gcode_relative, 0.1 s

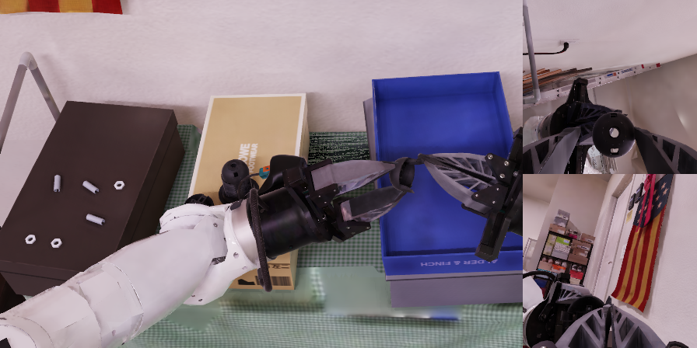R 538 -17 279, 22 92 33, 92 -31 24, 1. L 528 17 267, 19 -92 35, -15 32 93, 51. Camera -2 3 957, 61 18 -78, 11 -98 -14

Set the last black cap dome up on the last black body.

T1 G91 G1 X0.0 Y0.0 Z0.0 A0.0 B0.0 C0.0 S0.0
T2 G91 G1 X0.5 Y0.2 Z-0.5 A-0.2 B0.1 C0.0 S24.2
